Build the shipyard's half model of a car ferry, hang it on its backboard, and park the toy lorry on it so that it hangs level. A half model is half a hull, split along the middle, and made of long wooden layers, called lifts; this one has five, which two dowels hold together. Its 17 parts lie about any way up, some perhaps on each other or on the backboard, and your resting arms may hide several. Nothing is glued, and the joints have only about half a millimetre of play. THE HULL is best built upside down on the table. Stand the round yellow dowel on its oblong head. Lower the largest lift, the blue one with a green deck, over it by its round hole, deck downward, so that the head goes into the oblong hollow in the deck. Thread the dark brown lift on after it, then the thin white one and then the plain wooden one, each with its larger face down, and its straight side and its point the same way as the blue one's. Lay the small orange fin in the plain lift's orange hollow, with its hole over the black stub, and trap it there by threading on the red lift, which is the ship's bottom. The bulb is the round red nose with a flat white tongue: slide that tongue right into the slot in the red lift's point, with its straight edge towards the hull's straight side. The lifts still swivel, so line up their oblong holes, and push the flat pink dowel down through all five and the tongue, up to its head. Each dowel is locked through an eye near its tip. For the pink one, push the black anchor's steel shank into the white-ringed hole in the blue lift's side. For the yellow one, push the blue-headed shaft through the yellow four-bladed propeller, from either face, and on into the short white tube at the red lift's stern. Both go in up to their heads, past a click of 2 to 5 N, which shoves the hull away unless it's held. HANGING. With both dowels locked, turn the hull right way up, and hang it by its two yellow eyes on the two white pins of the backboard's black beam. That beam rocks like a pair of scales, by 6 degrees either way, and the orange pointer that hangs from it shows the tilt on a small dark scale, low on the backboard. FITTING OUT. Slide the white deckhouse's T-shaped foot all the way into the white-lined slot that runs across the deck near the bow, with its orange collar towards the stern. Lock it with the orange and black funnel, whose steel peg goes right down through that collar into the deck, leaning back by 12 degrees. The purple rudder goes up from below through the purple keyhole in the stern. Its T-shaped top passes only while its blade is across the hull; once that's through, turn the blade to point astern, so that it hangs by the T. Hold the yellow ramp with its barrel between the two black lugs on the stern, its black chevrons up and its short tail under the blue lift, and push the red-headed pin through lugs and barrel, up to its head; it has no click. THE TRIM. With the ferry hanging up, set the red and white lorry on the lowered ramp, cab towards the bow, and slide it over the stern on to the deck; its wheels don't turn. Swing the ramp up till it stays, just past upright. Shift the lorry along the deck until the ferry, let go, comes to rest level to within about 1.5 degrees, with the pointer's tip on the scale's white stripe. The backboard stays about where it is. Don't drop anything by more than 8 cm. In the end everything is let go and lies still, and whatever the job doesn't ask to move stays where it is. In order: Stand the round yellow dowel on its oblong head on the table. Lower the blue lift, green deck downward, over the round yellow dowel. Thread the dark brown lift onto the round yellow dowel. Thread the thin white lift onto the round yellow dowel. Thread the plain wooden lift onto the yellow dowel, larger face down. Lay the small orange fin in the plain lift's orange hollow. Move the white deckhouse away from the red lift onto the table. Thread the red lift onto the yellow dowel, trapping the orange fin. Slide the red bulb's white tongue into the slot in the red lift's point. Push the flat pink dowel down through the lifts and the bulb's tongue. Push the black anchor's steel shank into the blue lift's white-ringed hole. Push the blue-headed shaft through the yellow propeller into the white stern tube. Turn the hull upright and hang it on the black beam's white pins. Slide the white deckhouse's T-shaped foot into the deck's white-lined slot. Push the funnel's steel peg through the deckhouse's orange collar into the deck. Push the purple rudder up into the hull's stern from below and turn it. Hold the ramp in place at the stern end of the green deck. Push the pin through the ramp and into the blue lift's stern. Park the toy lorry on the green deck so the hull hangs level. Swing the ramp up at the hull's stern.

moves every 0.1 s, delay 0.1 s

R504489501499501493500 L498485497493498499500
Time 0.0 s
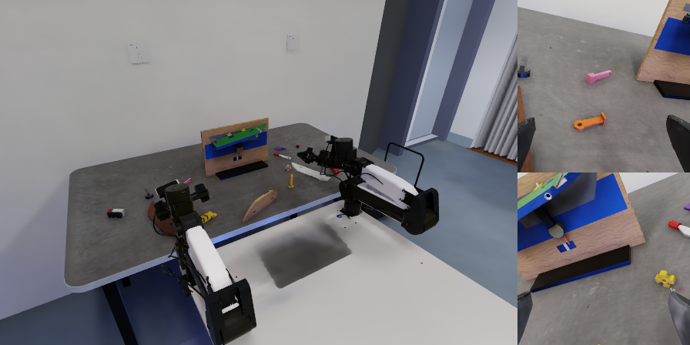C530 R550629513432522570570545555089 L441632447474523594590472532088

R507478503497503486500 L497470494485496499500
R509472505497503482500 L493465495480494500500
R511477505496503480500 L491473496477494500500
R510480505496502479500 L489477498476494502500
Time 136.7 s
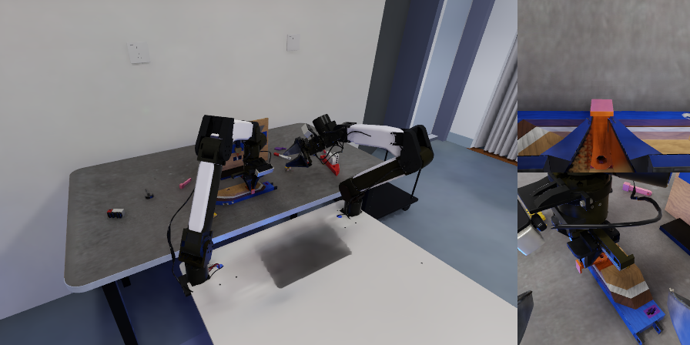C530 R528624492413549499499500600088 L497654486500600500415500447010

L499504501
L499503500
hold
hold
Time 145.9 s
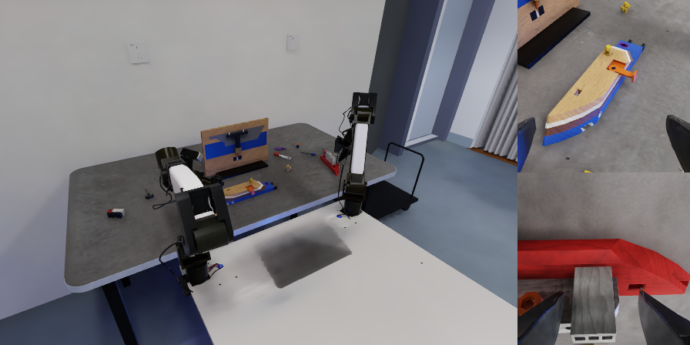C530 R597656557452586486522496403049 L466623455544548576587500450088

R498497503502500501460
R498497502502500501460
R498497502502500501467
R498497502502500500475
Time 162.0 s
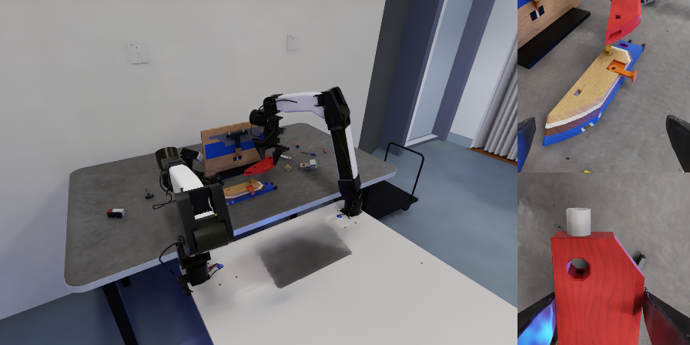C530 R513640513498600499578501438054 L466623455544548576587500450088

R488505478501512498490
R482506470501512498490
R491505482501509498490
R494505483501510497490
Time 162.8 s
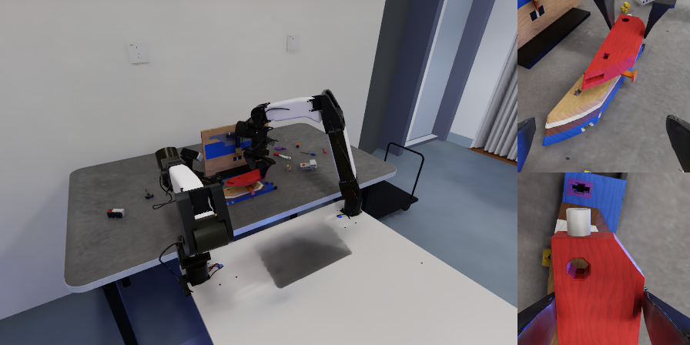C530 R502644495497600499562501422054 L466623455544548576587500450088

R498504485501507497490
R498504484501507497490
R500504488501506497490
R501502492501505498490
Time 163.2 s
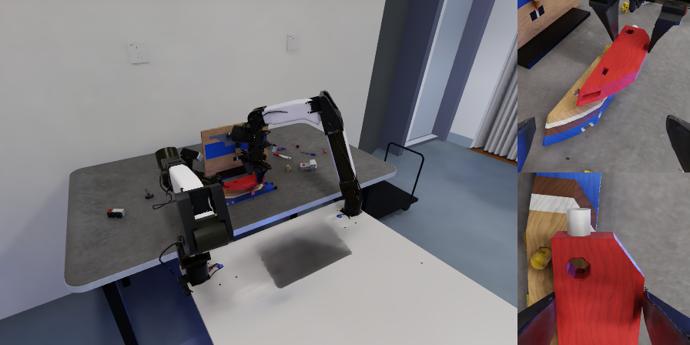C530 R500645489497600499556501417054 L466623455544548576587500450088

R502502494501504498490
R502502495501504497490
R502502495501503497490
R502502494501503497490
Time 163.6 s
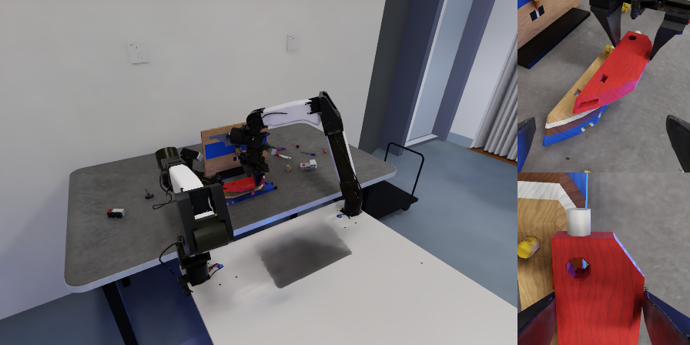C530 R499646486497600499553500415054 L466623455544548576587500450088

R502501495501503498490
R503501498501503498490
R504501500502502497490
R505501501502501497490
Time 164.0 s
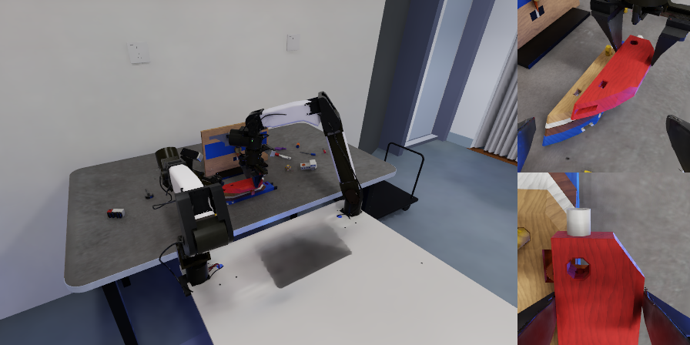C530 R498646484496600499551501414054 L466623455544548576587500450088

R506501501501500497490
R506500502501501497490
R506500502501501497490
R505500502
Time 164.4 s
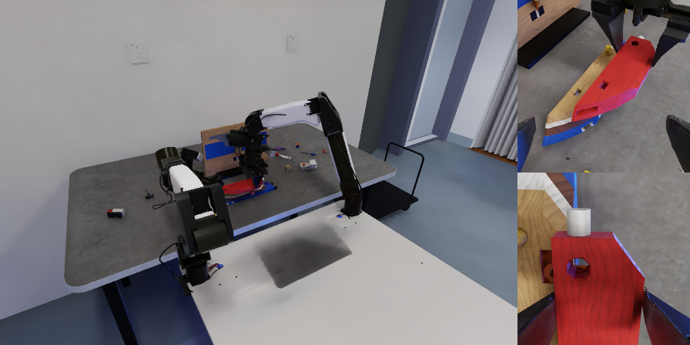C530 R499646484498600499551500414054 L466623455544548576587500450088

R503500502
hold
hold
hold
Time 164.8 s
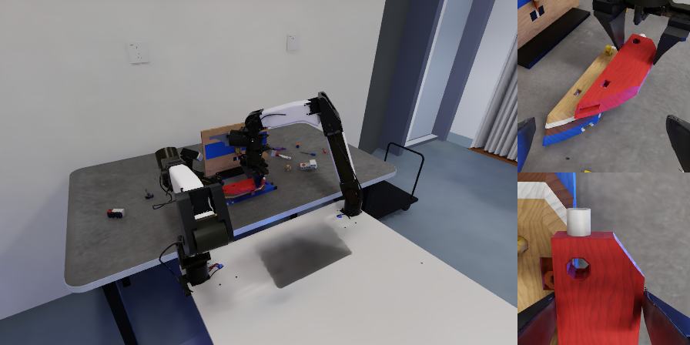C530 R499646485499600500551500414054 L466623455544548576587500450088

hold
R494501510
R489501519501499500490
R492501515
R494501513
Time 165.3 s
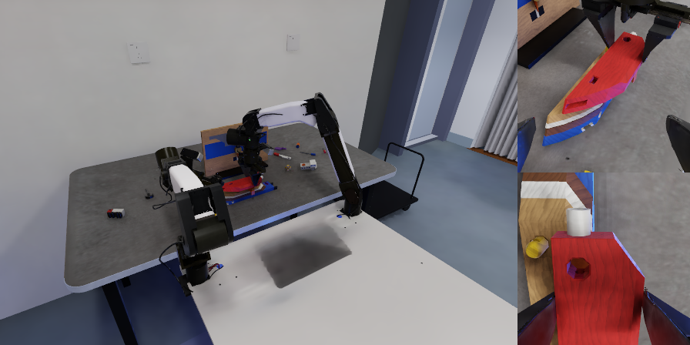C530 R496647490499600501550501413054 L466623455544548576587500450088

R492501513
R492502514
R495501509
R497501504
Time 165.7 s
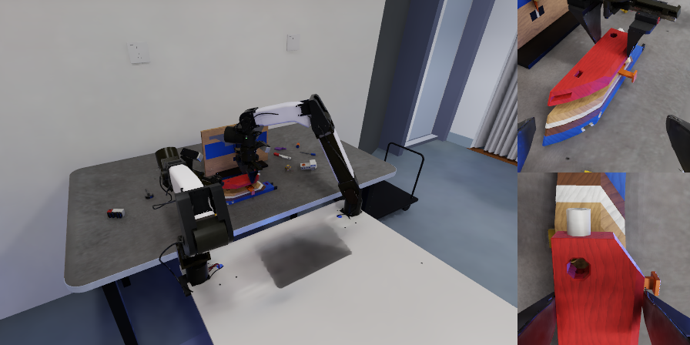C530 R494647495499600501550501413054 L466623455544548576587500450088

R497501503
R498502502
R499502500
R500502499
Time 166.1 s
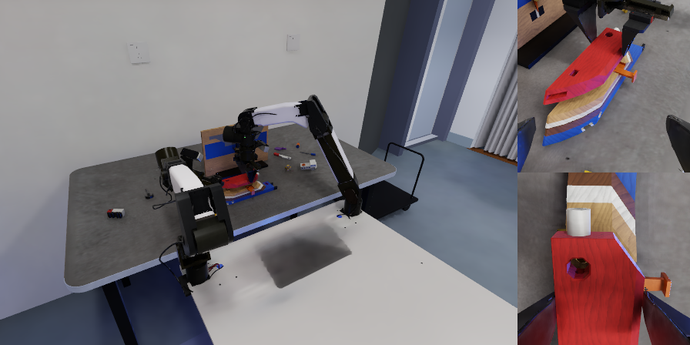C530 R493647496499600501550501414054 L466623455544548576587500450088

R500503499
R499504499
R498504499
R498506499
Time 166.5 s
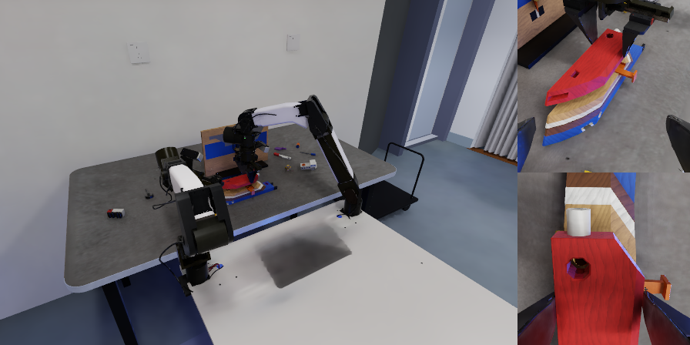C530 R493648496500600501550501414054 L466623455544548576587500450088

R499507499
R499507499
R498507499
R499505499
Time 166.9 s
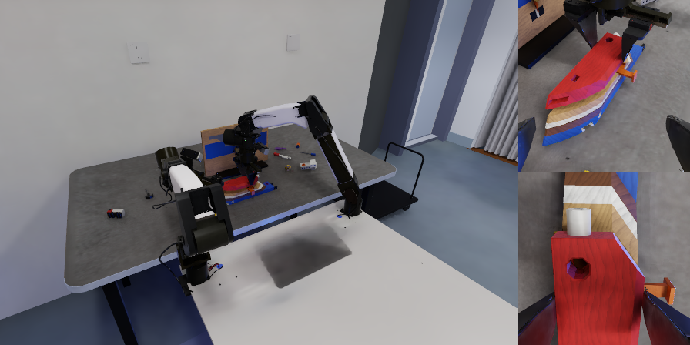C530 R493650496499600501550501414054 L466623455544548576587500450088

R500503499
hold
hold
hold
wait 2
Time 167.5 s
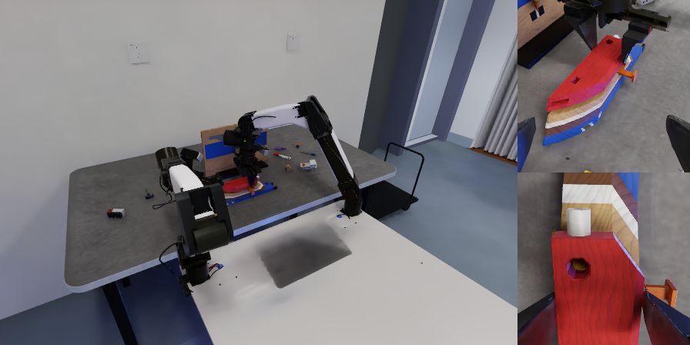C530 R493651496499600501551501414054 L466623455544548576587500450088

hold
hold
R499502500499499499490
R499504500498499498490
R500505500
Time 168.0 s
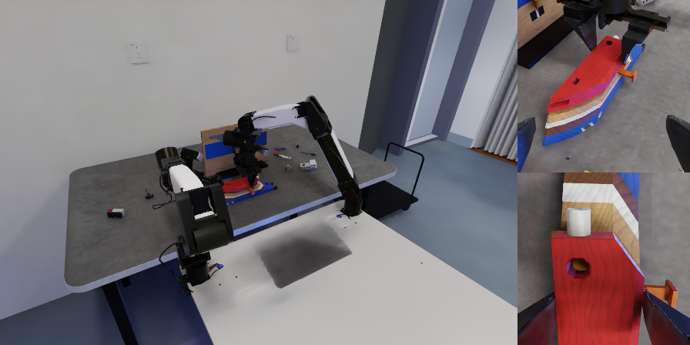C530 R493652496500600500552500414054 L466623455544548576587500450088

R500505500
R500502500
hold
hold
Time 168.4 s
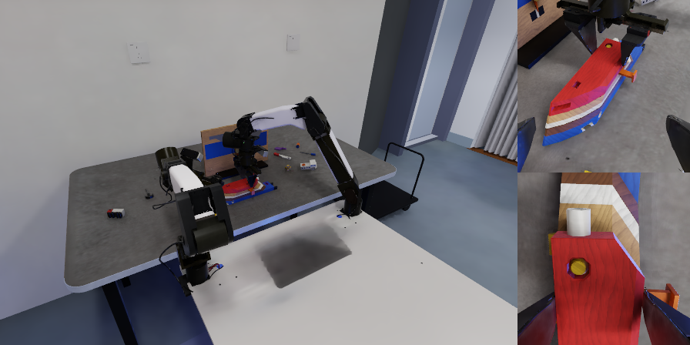C530 R493653495501600499552499414054 L466623455544548576587500450088

hold
R500501500500500500514
R500501500500500500513
R500501500500500500511
hold
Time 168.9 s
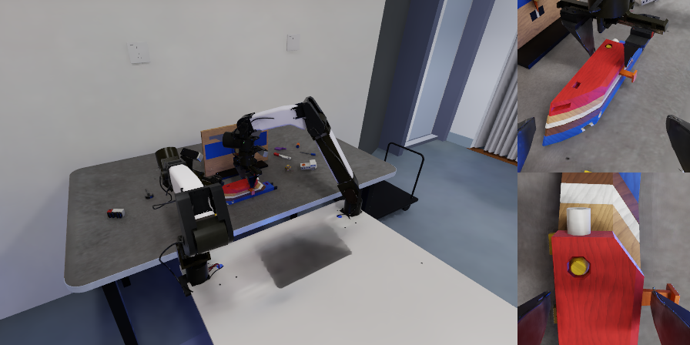C530 R493653495501600499552499414066 L466623455544548576587500450088

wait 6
R500489500
R500477500
R504476513499505501475
R508482526498509502475
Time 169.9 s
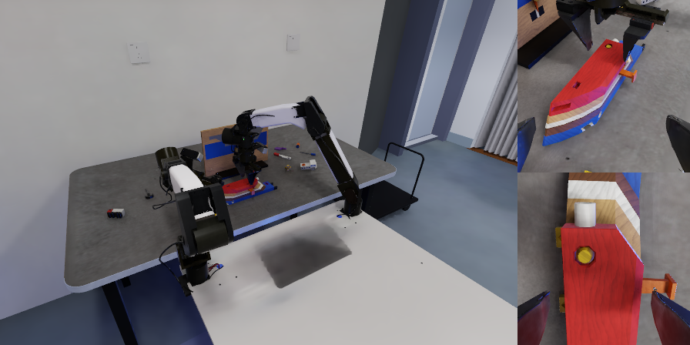C530 R492647497500600499551499414055 L466623455544548576587500450088

R508488526499509502487
R508492526499509503500
R509496528498510503500
R511497536498513504500
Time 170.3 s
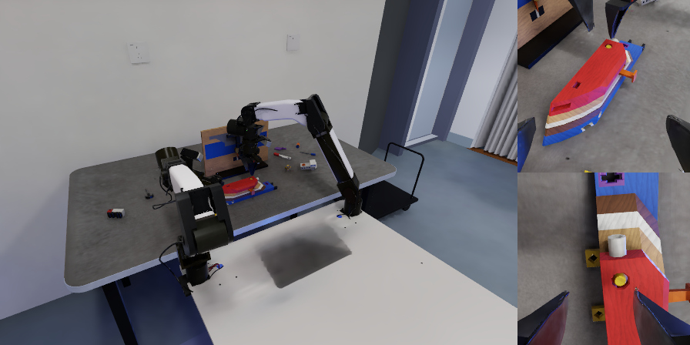C530 R496645508497600497539498408042 L466623455544548576587500450088

R507498523500509503500
R506498521500508504500
R509499525499510505500
R514499535500513505500
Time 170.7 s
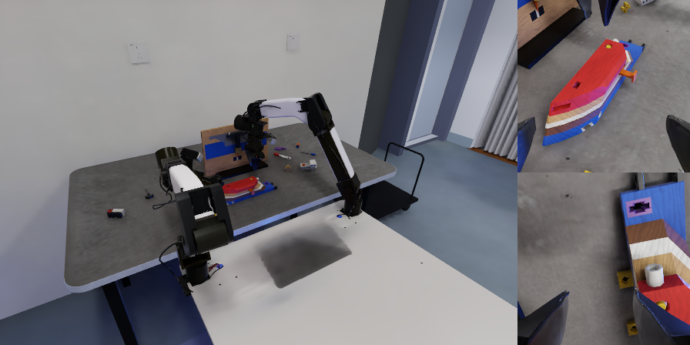C530 R500645519492600496527498404042 L466623455544548576587500450088

R508498523500508503500
R508497520500507504500
R512498524500509505500
R518499534500513504500
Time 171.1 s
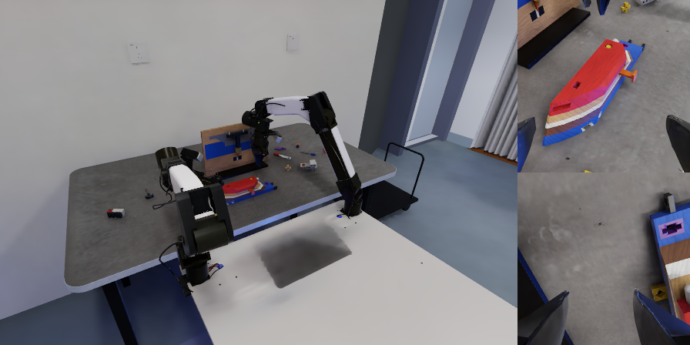C530 R505646529488599497515499401042 L466623455544548576587500450088

R510497522500508503500
R510497519500508504500
R514499523500509504500
R521499532501512505500
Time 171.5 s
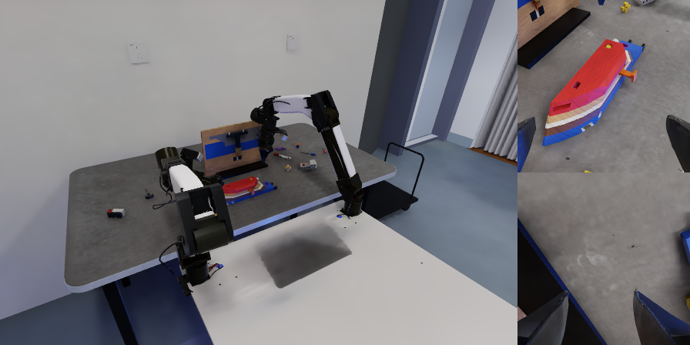C530 R510646538484599498503499400042 L466623455544548576587500450088

R513498520501508504500
R512497518501508504500
R516497522501509504500
R524497530501512504500
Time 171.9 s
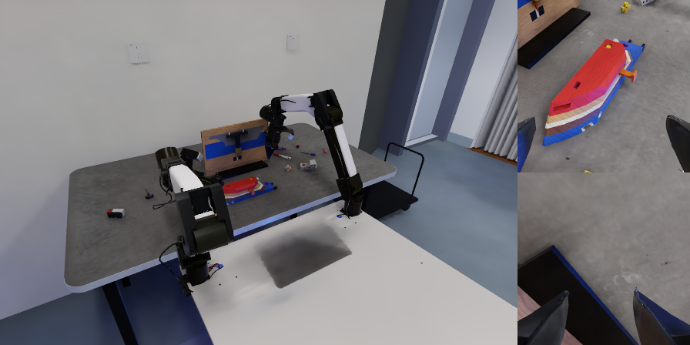C530 R517646547480598501492499400042 L466623455544548576587500450088

R515497519501508503500
R513498517501507504500
R517499521501508505500
R526499529502511505500
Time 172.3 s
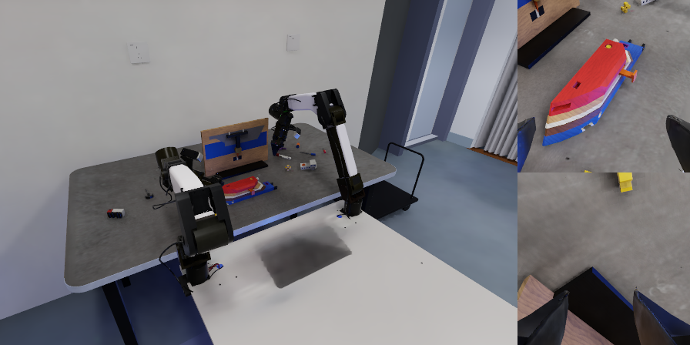C530 R524647555476597504481499402042 L466623455544548576587500450088

R516498519502508503500
R513500517501507503500
R516503521501508504500
R523505526502510504500
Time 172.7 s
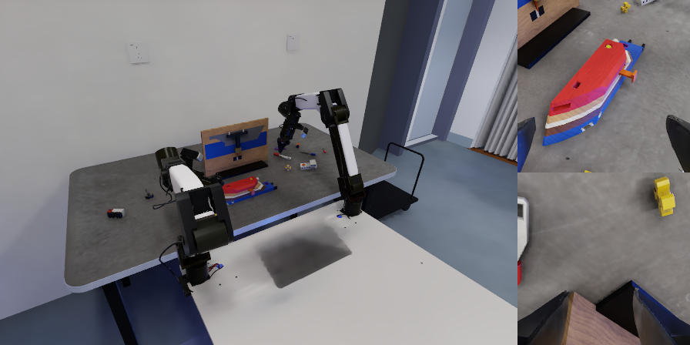C530 R532647564473596508470500405042 L466623455544548576587500450088

R515503519502507502500
R507505515501504502500
R505507514501503502500
R507508515501504502500
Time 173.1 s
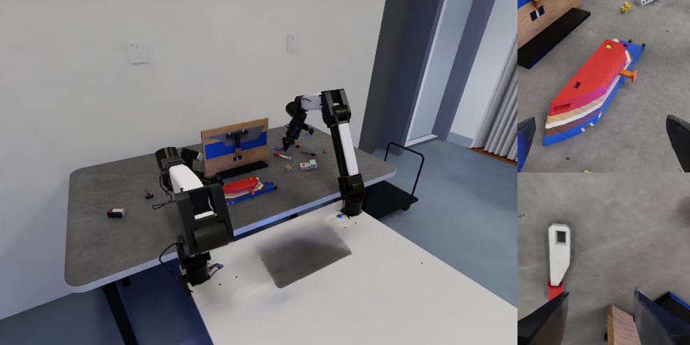C530 R538650570472595511463500407042 L466623455544548576587500450088

R505505513501504502500
R503504510501503502500
R502503509
R502503508
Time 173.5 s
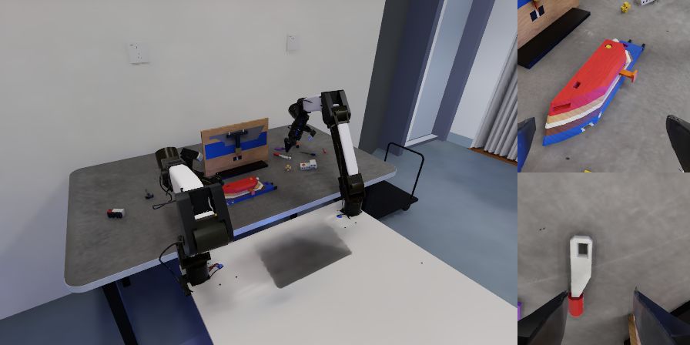C530 R540652574471595513460500408042 L466623455544548576587500450088

R502503508501502501500
R501502508
R502502508501502501500
R501501505
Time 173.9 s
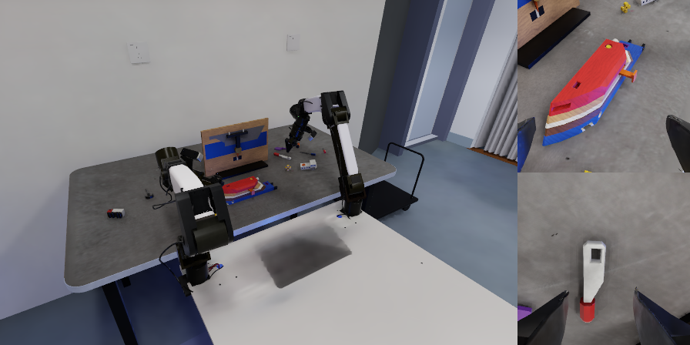C530 R541654576471595514459501409042 L466623455544548576587500450088

R499500503
R498499502
R498499501
R498499501
R498499501
hold
